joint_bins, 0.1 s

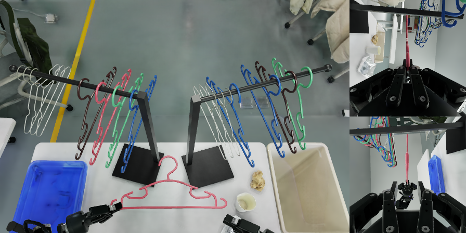R joints -17 -55 65 101 123 -35 -40, 259 -186 335, 48 88 -5, -8 -1 -100, 39. L joints -6 50 -49 -89 -125 44 42, 295 179 331, 40 -92 -1, 8 2 100, 6. Camera 159 -25 1223, 48 2 -88, 2 -100 -1

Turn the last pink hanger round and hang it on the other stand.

139 133 125 122 129 121 132 116 128 128 128 128 128 128 128 0
